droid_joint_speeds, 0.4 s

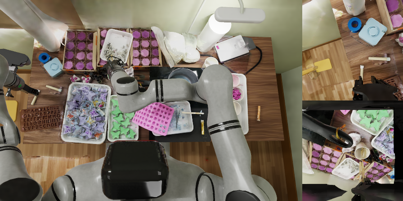R joints 90 105 -141 -81 -137 -69 71, 417 120 200, 54 29 -79, -48 88 -1, 2. L joints -28 -91 72 59 156 97 -154, 313 494 78, -3 19 -98, -28 -94 -18, 33. Camera 147 -2 896, 16 -7 -98, 0 -100 7

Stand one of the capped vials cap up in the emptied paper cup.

[-0.14, 0.19, -0.18, 0.17, -0.22, 0.19, 0.08, 1.00, -0.13, -0.06, 0.06, -0.55, 0.03, -0.48, 0.14, 0.60]
